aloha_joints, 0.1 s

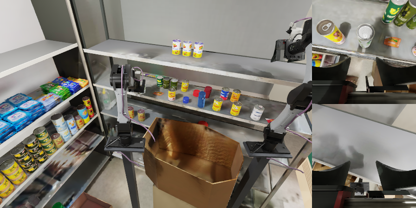R joints -17 75 116 -75 -14 -9, 275 -446 416, 84 -1 -54, -1 -100 0, 87. L joints 3 104 55 17 11 7, 477 394 71, 84 -15 -52, -18 -98 1, 87. Camera -650 189 779, 80 4 -60, 5 -100 0
[0.050, 1.812, 0.958, 0.297, 0.192, 0.114, 1.00, -0.293, 1.307, 2.022, -1.309, -0.237, -0.160, 1.00]

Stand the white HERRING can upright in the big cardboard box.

[0.043, 1.814, 0.973, 0.303, 0.190, 0.106, 1.00, -0.293, 1.307, 2.022, -1.309, -0.237, -0.160, 1.00]
